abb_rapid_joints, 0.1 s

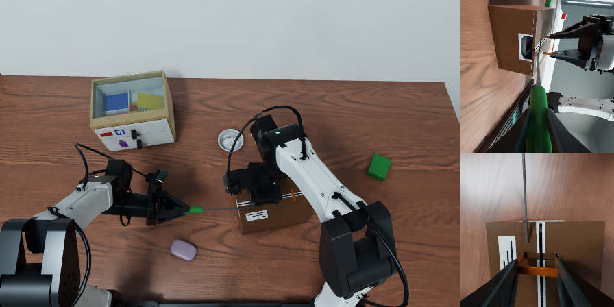R joints 22 105 82 -71 -19 -79, 279 -84 121, -19 28 -94, 97 19 -14, 37. L joints 0 96 46 -45 76 -2, 241 90 137, -1 -97 -26, 13 -26 96, 15. Camera 18 -35 879, 46 1 -89, 2 -100 -1
T_ROB_R: MoveAbsJ [22.0,105.2,81.8,-71.0,-19.0,-79.1], vmax, fine, tool0;
T_ROB_R: g_MoveTo 37.2;
T_ROB_L: MoveAbsJ [-0.4,95.8,45.7,-45.2,76.0,-2.2], vmax, fine, tool0;
T_ROB_L: g_MoveTo 15.4;

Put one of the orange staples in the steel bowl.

T_ROB_R: MoveAbsJ [21.8,104.1,83.0,-71.5,-19.8,-79.4], vmax, fine, tool0;
T_ROB_R: g_MoveTo 0.0;
T_ROB_L: MoveAbsJ [-0.4,96.3,46.0,-45.8,75.0,-2.5], vmax, fine, tool0;
T_ROB_L: g_MoveTo 0.0;
